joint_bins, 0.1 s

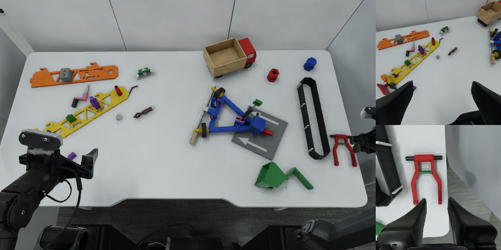R joints -38 107 -66 0 53 -36, 262 -515 69, 0 1 -100, -6 -100 -1, 31. L joints -4 35 -37 -4 51 8, 195 272 259, 70 -11 -71, -19 -98 -3, 90. Camera 2 -3 847, 40 2 -92, 1 -100 -2

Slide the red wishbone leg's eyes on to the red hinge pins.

128 128 128 128 128 128 81 128 128 128 128 128 128 229
